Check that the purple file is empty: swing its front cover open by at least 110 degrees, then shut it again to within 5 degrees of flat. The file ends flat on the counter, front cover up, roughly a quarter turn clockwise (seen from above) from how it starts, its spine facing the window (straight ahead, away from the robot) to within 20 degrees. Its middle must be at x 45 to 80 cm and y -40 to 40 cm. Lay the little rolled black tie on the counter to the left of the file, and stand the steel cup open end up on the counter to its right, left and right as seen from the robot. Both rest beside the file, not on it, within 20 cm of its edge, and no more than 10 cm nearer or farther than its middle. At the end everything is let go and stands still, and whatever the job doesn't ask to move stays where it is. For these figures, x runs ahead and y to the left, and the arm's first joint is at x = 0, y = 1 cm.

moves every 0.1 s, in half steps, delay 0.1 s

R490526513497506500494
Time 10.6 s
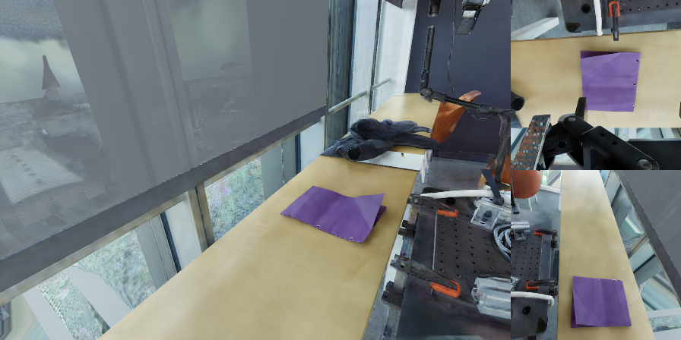C524 R600499383493598517434509425088e684437281

R480550526494514500494
R477554528494514500495
R473568535493518499500
R472574543492522500500
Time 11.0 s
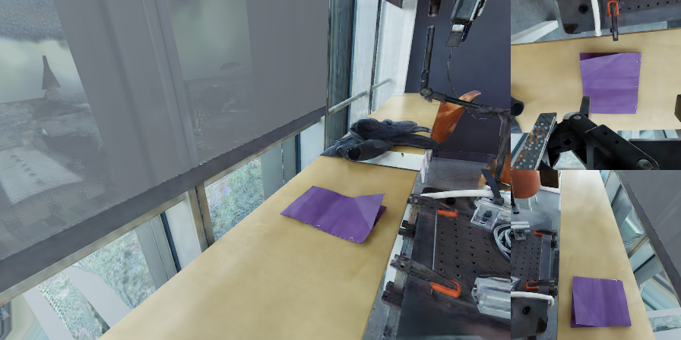C524 R597505385495599516432508428081e681435284

R469576545492524500500
R469582548489524500500
R466584548489526500500
R465584550489526500500
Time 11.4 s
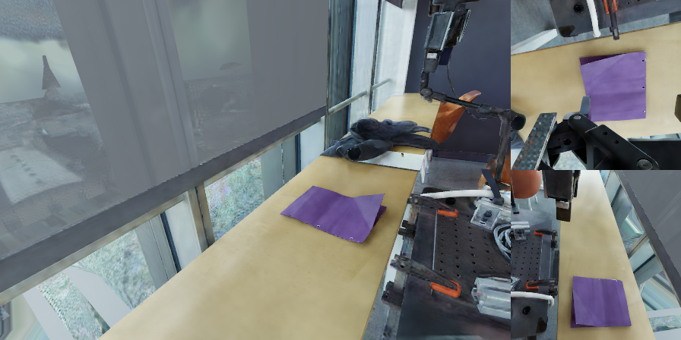C524 R594516390497599513425507434081e672429291

R473558538492520503500
R472554540492520503500
R470556544492522503500
R468566550490526501500
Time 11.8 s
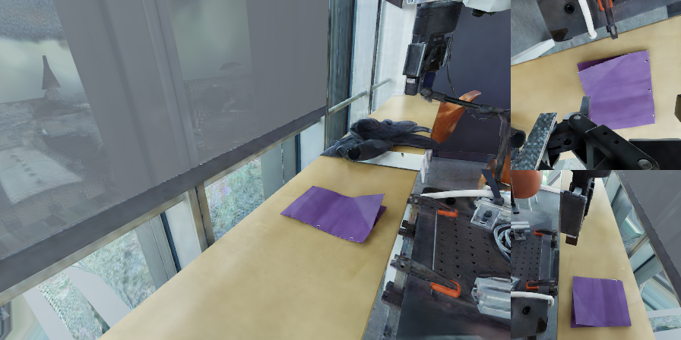C524 R590527395499600509419504441081e663425300

R473552541493520501500
R470558544492520500500
R470562547492522500500
R466570551490526501500
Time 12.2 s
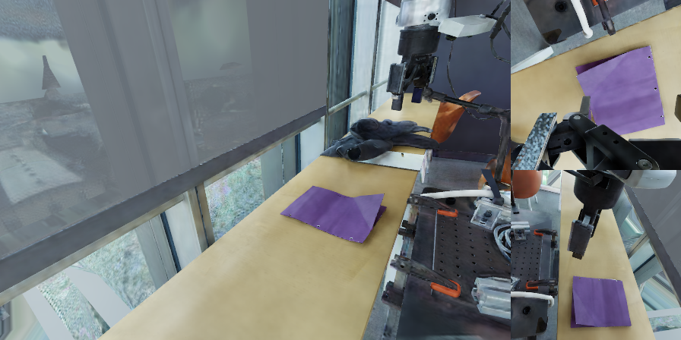C524 R587537399500600506414503448081e655423309

R473554544493520501500
R473560547493520501500
R472564548492522500500
R469574551490524501500
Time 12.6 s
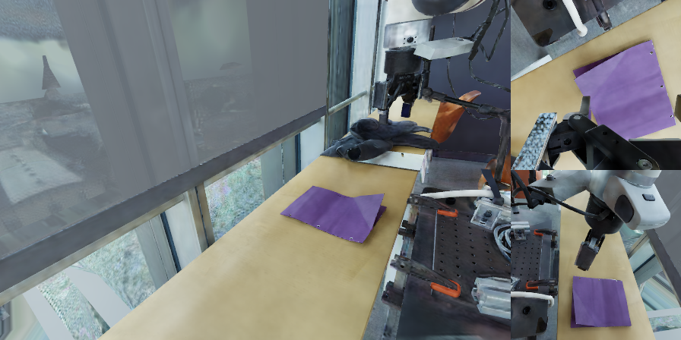C524 R583546404501600502410502456081e646423319

R475556543493520501500
R475562545493520501500
R475566548493522501500
R472574554492526500500
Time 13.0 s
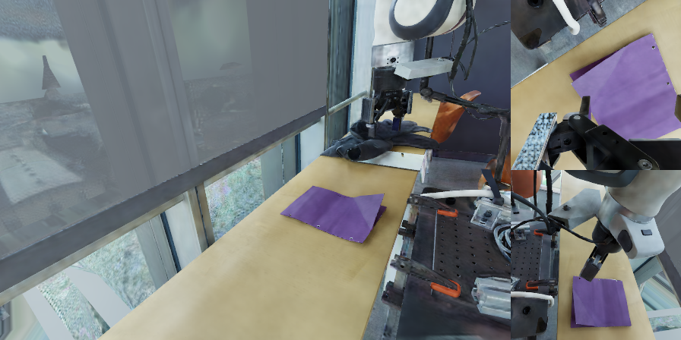C524 R580556409501600498407500464081e637425329

R478558545494520500500
R478564548493520499500
R476568550493522501500
R475576554492526500500
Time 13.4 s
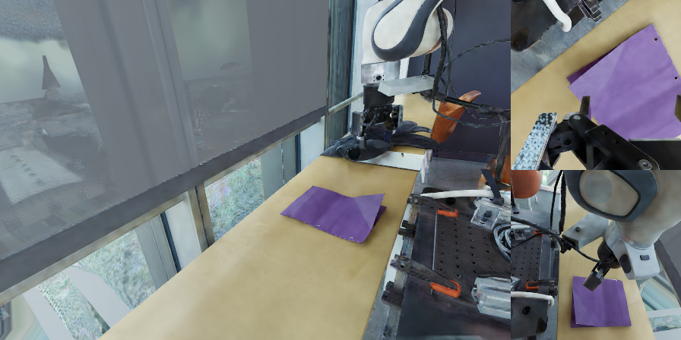C524 R578566414502600494404500472081e629429338

R480560545494520500500
R483564548494520500500
R485570550493522501500
R483578554493524501500
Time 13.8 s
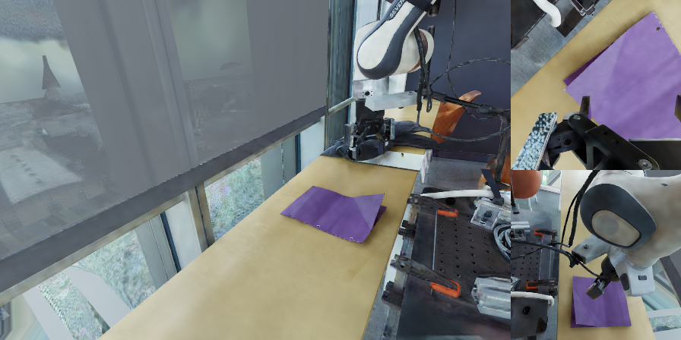C524 R576576419502600491402500481081e622435346

R487560544494520500500
R497564545494520500500
R504568547493522501500
R511574551493526501500
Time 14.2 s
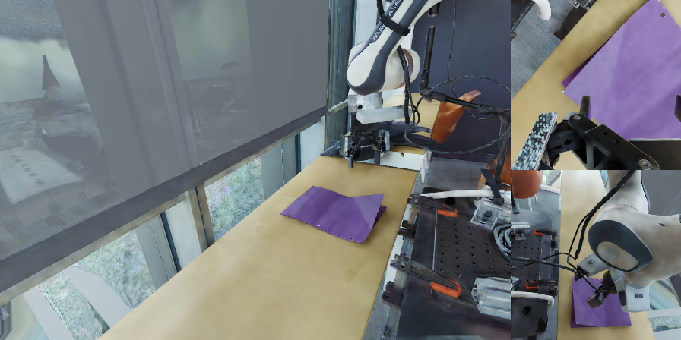C524 R576586424502599487401500489081e617442354

R527578549492526500500
R538580547492526500500
R541574541492526500500
R528554534494520503500
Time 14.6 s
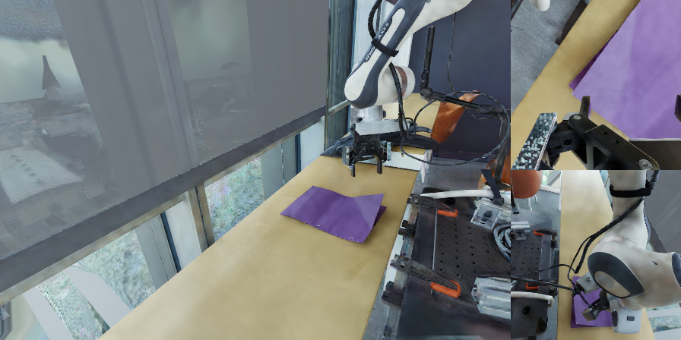C524 R582597429501598483400501500081e615449362

R520546525497516503500
R510540518497512503500
R506538511499508504500
R503534511499506504500
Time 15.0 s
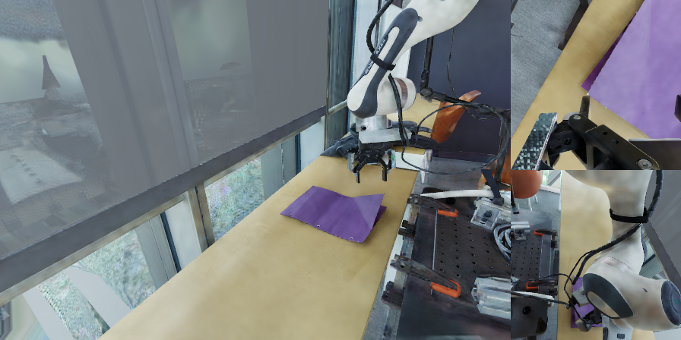C524 R587604432500598480400502507081e615455367

R501530510499506504500
R500524508499504504500
R499520510499504504500
R497518508500504506500
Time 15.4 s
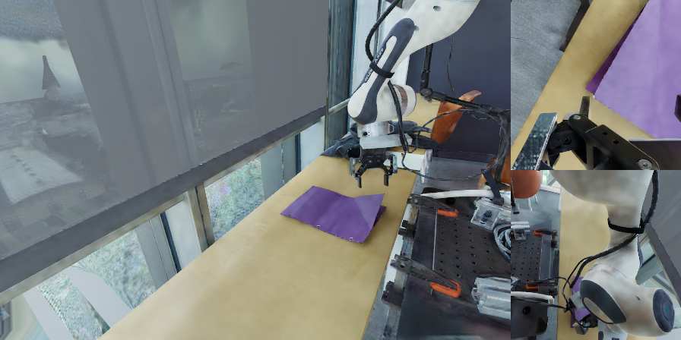C524 R589609432501598479400503510081e614458370

R497518508500504506500
R497518508500504506500
R497514508500502506500
R494508509
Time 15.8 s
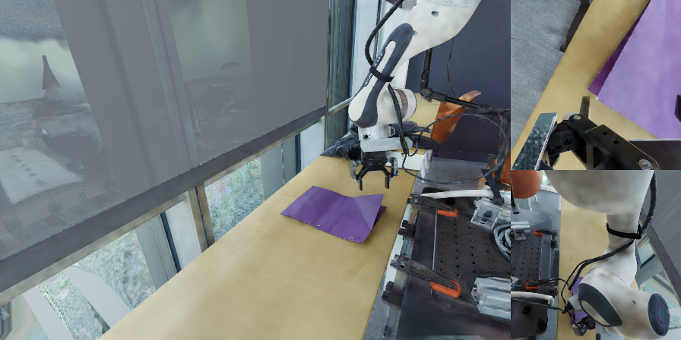C524 R590611432500598479401503511081e614459371

R492504509
R490500507
R490500507
R494500506
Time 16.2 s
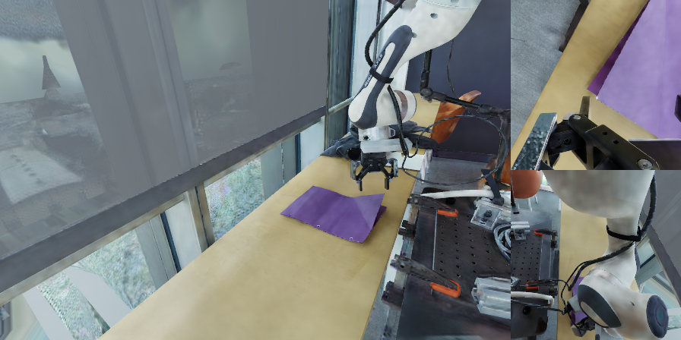C524 R590612433500598479401502511081e614460371

R497502503
hold
hold
hold
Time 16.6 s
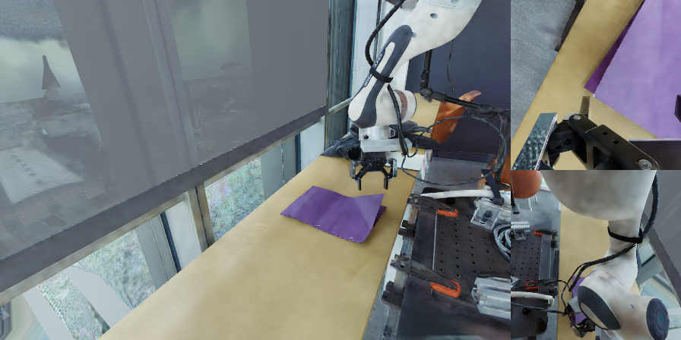C524 R589612433498598479401500511081e615460372

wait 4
R504516499
R507534496
R507548493
R507554493
R503552494
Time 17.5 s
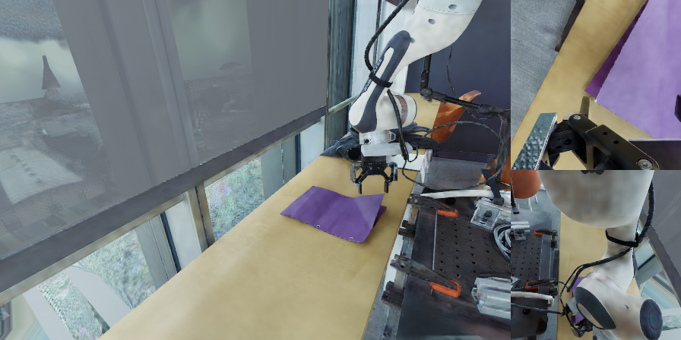C524 R590616432498598480401500511081e614462373

R500544497
R499534499
R499526499
R496510501499500501494
